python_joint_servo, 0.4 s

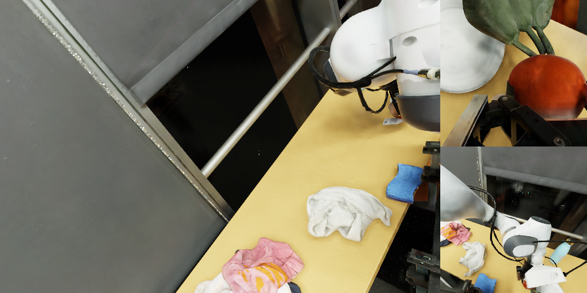R joints 20 81 -57 -101 72 129 -85, 454 -373 99, -18 -15 -97, -29 95 -9, 70. Camera 310 365 743, 69 -44 -58, -72 -52 -46
arm.servo_j([0.342, 1.422, -0.990, -1.762, 1.260, 2.251, -1.490])
arm.gripper.move(0.070)

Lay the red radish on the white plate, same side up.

arm.servo_j([0.150, 1.461, -0.993, -1.559, 1.183, 2.187, -1.453])
arm.gripper.move(0.031)
